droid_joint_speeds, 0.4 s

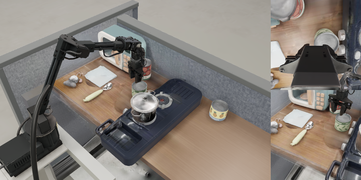R joints -7 32 -12 2 68 5, 409 -30 78, 0 1 -100, -17 -99 -1, 27. Camera -196 -623 787, 53 52 -68, 70 -71 0

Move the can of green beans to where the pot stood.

[0.01, 0.07, 0.03, 0.00, -0.11, 0.00, 0.48]
